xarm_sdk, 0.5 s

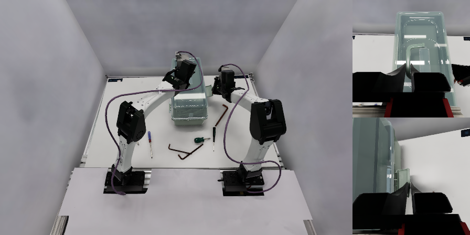R 518 -201 124, 82 13 -56, 2 -98 -20, 8. L 504 7 226, 88 2 -47, 3 -100 0, 13. Camera -119 23 854, 51 2 -86, 0 -100 -2
right.set_servo_cartesian([518.1, -200.5, 124.5, -160.1, -53.3, -15.0])
right.set_gripper_position(79)
left.set_servo_cartesian([503.6, 7.3, 226.3, 179.5, -61.7, 2.0])
left.set_gripper_position(140)

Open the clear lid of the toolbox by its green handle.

right.set_servo_cartesian([513.4, -199.6, 117.8, -161.5, -52.0, -13.4])
right.set_gripper_position(0)
left.set_servo_cartesian([499.4, 54.9, 252.7, 158.3, -59.8, 20.0])
left.set_gripper_position(0)
